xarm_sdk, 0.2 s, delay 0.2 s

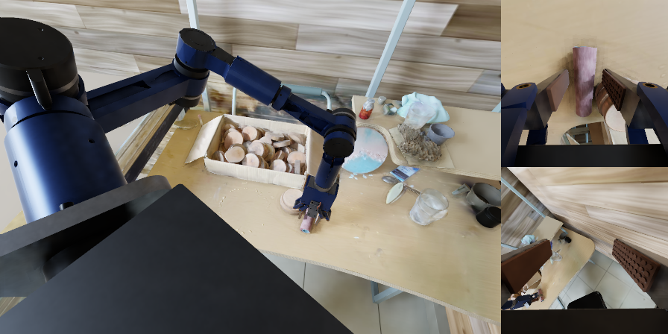R 325 -510 480, 77 -1 -64, -35 -85 -40, 75. L 402 143 35, 1 1 -100, -32 95 0, 46. Base. Head 42 50. Camera 8 42 720, 48 43 -77, 67 -74 0
right.set_servo_cartesian([325.4, -509.6, 479.8, -147.7, -40.8, -44.9])
right.set_gripper_position(850)
left.set_servo_cartesian([401.7, 143.3, 35.4, 179.8, 0.4, -161.0])
left.set_gripper_position(515)
base.move(0.0, 0.0, 0.0)
head.move(41.9, 49.9)

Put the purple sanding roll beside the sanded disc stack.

right.set_servo_cartesian([325.3, -509.3, 479.7, -147.7, -40.8, -44.9])
left.set_servo_cartesian([400.8, 143.2, 17.1, 179.8, 0.4, -161.0])
left.set_gripper_position(174)
head.move(41.8, 49.9)
